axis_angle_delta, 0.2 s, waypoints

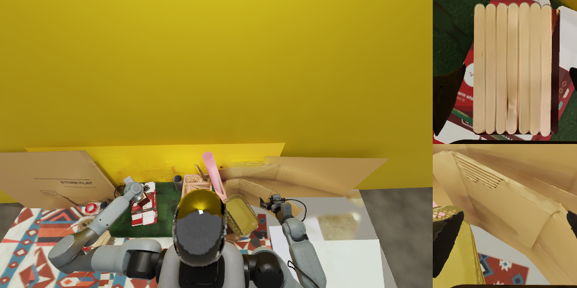R 421 -324 174, 79 23 -57, 28 -96 0, 92. L 423 494 80, 32 28 -91, 66 -75 0, 92. Camera -101 -47 1322, 62 4 -79, 6 -100 0

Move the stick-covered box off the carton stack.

left position: 0.0 0.0 -0.7; rotation: -0.57 0.82 -0.07 0.1
